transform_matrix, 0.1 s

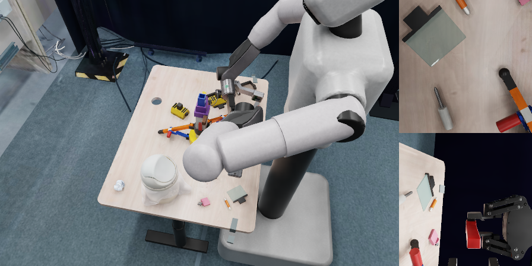R 228 -77 140, -25 95 -19, -7 18 98, 29. L 206 25 128, 5 -21 -98, 100 1 5, 22. Camera 214 696 1121, 11 -59 -80, -98 -19 0
right matrix: -0.966 -0.066 -0.249 0.228 -0.257 0.179 0.950 -0.077 -0.018 0.982 -0.190 0.140; gripper: 0.029
left matrix: 0.001 0.999 0.052 0.206 0.978 0.009 -0.206 0.025 -0.206 0.051 -0.977 0.128; gripper: 0.022

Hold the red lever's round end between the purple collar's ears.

right matrix: -0.966 -0.066 -0.249 0.226 -0.257 0.179 0.950 -0.069 -0.018 0.982 -0.189 0.138; gripper: 0.030
left matrix: 0.002 0.999 0.054 0.207 0.978 0.010 -0.206 0.025 -0.207 0.054 -0.977 0.128; gripper: 0.011
